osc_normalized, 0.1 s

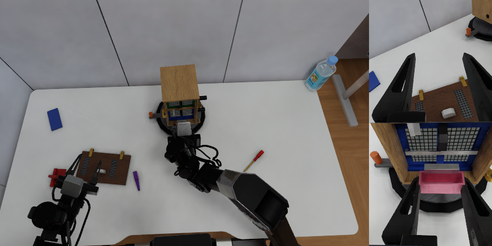R 429 -16 85, 93 5 -36, 5 -100 -1, 44. L 289 259 178, 96 -28 -10, -29 -91 -29, 55. Camera 72 -12 879, 42 -1 -91, -5 -100 -1

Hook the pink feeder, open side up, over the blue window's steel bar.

[0.016, 0.001, 0.001, 0.000, 0.000, 0.000, 1.00, 0.000, 0.000, 0.000, 0.000, 0.000, 0.000, -0.14]
